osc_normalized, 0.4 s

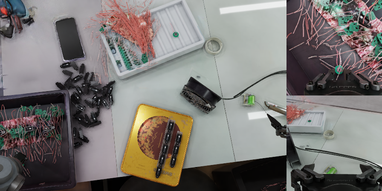R 299 -345 156, 78 20 -59, 26 -97 1, 102. L 268 491 22, 17 20 -97, 77 -64 0, 20. Camera 186 93 1000, 24 -4 -97, -16 -99 0

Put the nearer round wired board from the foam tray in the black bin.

[0.000, 0.000, 0.000, 0.000, 0.000, 0.000, -1.00, 0.000, -0.001, 0.002, -0.002, 0.004, 0.001, 0.26]
